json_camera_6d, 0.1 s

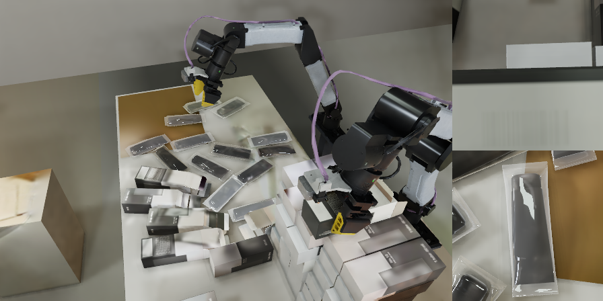R -87 -185 1168, -45 77 45, -37 -62 69, 73. L 200 127 657, -38 78 50, -28 -61 74, 63. Camera 859, 0 -74 -68
{"right": {"position": [-0.087, -0.185, 1.168], "rotation": [-0.811, -0.144, -0.566, -0.370, -0.624, 0.689], "gripper": 0.073}, "left": {"position": [0.200, 0.127, 0.657], "rotation": [-0.882, -0.137, -0.450, -0.281, -0.614, 0.737], "gripper": 0.063}}

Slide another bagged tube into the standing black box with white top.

{"right": {"position": [-0.087, -0.185, 1.168], "rotation": [-0.811, -0.144, -0.566, -0.370, -0.624, 0.689], "gripper": 0.072}, "left": {"position": [0.200, 0.127, 0.657], "rotation": [-0.882, -0.137, -0.451, -0.281, -0.614, 0.737], "gripper": 0.063}}
